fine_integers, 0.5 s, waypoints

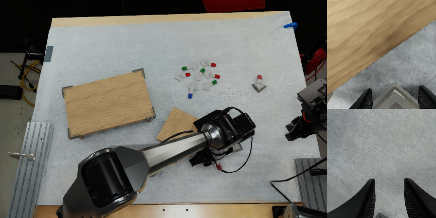R 247 -304 96, 18 18 -97, 53 -84 -6, 29. L 184 -79 16, 0 -1 -100, 48 -88 1, 44. Camera 18 48 837, 36 2 -93, -1 -100 -2
24728,-30391,9567,-28783,-8203,-3337,2884,18442,-7948,1585,30317,7722,-8,4387

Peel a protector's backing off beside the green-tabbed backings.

23730,-25666,10487,-28558,-8490,-5235,2910,19258,-7564,6420,29908,7739,-11,53
